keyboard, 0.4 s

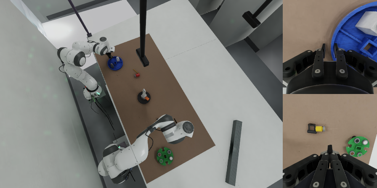R 272 1116 48, 0 100 1, 43 1 -90, 1. L -392 1429 938, -2 100 0, 68 2 -74, 26. Camera 1453, 0 95 31, 100 0 0

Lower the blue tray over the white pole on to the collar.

R> x1 L> s1 x3
